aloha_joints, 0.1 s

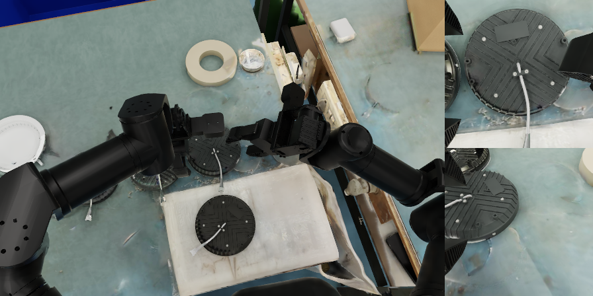R joints 134 -134 -135 -114 -156 9 -70, 474 -67 56, 30 51 -81, -40 -70 -59, 62. L joints 69 153 66 -96 45 49 -54, 486 75 24, -1 -12 -99, -99 14 0, 94. Camera 155 54 889, 36 -9 -93, -23 -97 0
[1.211, 2.675, 1.153, -1.681, 0.792, 0.856, -0.935, 1.00, 2.332, -2.347, -2.354, -1.989, -2.724, 0.162, -1.219, 0.66]

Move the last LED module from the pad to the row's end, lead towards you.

[1.198, 2.656, 1.145, -1.725, 0.782, 0.841, -0.937, 1.00, 2.353, -2.322, -2.353, -2.055, -2.726, 0.128, -1.219, 0.65]
